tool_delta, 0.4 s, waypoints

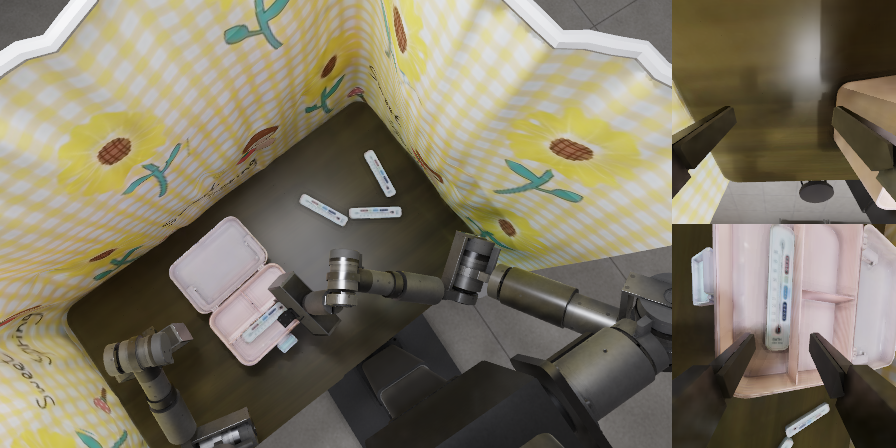R -116 1191 10, -43 90 -3, -67 -30 68, 44. L -389 1213 -87, 0 100 -1, 83 0 56, 80. Camera 1350, 0 99 17, 100 0 0

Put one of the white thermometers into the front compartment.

R446575474484501549499 L500500500
